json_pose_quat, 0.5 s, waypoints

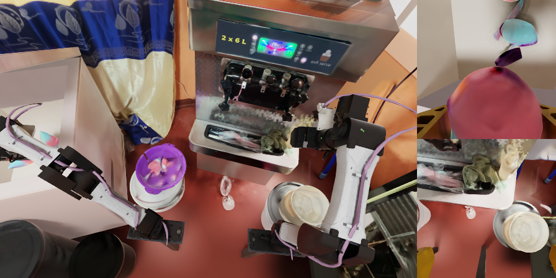R 272 -277 314, 49 -1 -87, -1 -100 1, 94. L 174 718 192, 8 44 -89, 31 -86 -40, 62. Camera -118 39 890, 53 3 -85, 9 -100 2
{"right": {"position": [0.272, -0.277, 0.314], "rotation": [0.006, 0.968, -0.005, 0.252], "gripper": 0.094}, "left": {"position": [0.174, 0.718, 0.192], "rotation": [0.219, -0.962, -0.143, -0.075], "gripper": 0.062}}

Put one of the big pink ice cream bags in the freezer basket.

{"left": {"position": [0.183, 0.782, 0.072], "rotation": [0.193, -0.968, -0.140, -0.077], "gripper": 0.021}}
